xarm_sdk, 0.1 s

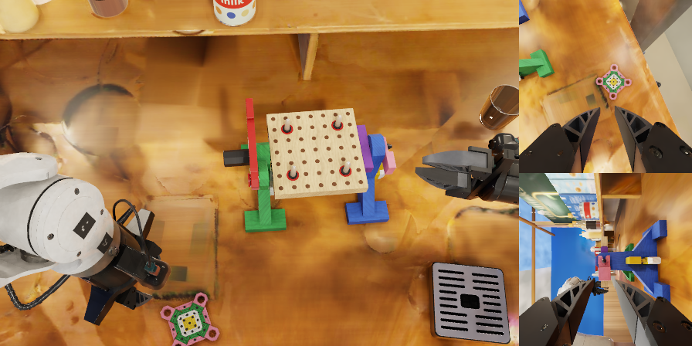R 389 -233 127, 24 97 0, 0 0 -100, 35. L 233 190 113, -8 -21 -97, -92 39 0, 32. Camera 94 39 784, 42 -1 -91, -4 -100 0
right.set_servo_cartesian([388.6, -232.9, 127.4, -90.0, 0.2, -13.7])
right.set_gripper_position(331)
left.set_servo_cartesian([233.1, 189.7, 113.5, -179.8, -12.9, -112.8])
left.set_gripper_position(307)

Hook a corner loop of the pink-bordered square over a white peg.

right.set_servo_cartesian([388.5, -232.9, 127.3, -90.0, 0.2, -13.7])
right.set_gripper_position(339)
left.set_servo_cartesian([227.3, 195.9, 94.4, -179.9, -12.9, -113.3])
left.set_gripper_position(296)
